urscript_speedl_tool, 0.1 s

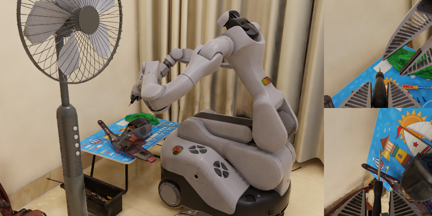R -140 627 1942, -67 65 -36, 73 67 -15, 38. L -156 627 1879, -34 62 71, 94 17 31, 25. Camera 875, 0 34 94, 100 0 0

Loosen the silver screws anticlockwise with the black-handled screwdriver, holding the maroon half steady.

speedl(in_tool([-0.073, 0.061, 0.009, -0.19, -0.01, -0.64]), a=5) # right
rq_move(171) # right
speedl(in_tool([-0.007, -0.034, -0.025, -0.29, -0.06, 0.56]), a=5) # left
rq_move(255) # left
